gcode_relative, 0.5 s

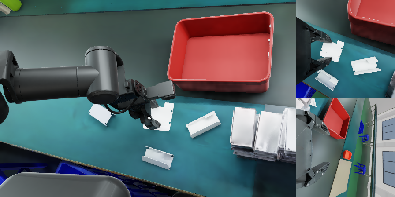R 483 -324 208, 78 23 -59, 28 -96 -1, 108. L 362 186 18, 0 1 -100, -96 -27 0, 62. Camera 145 -202 854, 28 44 -85, 14 -90 -41

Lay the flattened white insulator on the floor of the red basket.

T2 G91 G1 X-0.9 Y-0.8 Z0.1 A-0.1 B-0.3 C44.6 S95.0
